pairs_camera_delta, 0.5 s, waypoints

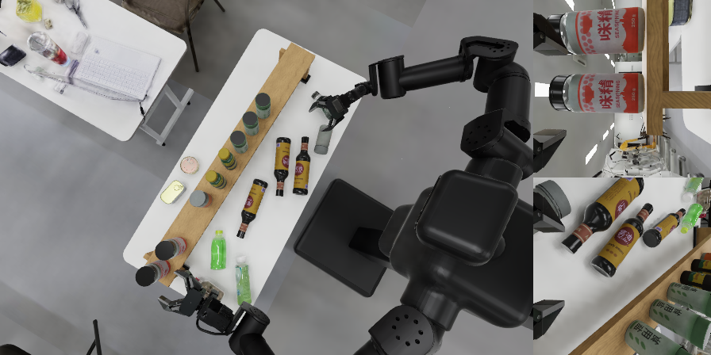R 195 -225 1043, -69 39 61, -54 -84 -6, 80. L -320 343 849, -87 -49 6, -50 86 -13, 86. Camera 1124, 0 -14 -99

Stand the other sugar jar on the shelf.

R: position x=+58 y=-20 z=+27 rotation rx=+6.3 ry=+9.7 rz=-32.3 grip=+1 | L: position x=+0 y=+0 z=+0 grip=-1
